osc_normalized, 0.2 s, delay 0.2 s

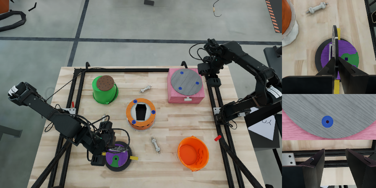R 213 -368 155, 0 3 -100, 100 -3 0, 31. L -161 153 171, -12 -49 -86, -99 9 9, 4. Camera -254 5 919, 44 1 -90, -1 -100 -2

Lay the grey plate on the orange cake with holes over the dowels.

[0.000, 0.000, 0.000, 0.000, 0.000, 0.000, 0.25, -0.001, -0.001, -0.002, 0.003, 0.002, 0.001, 1.00]
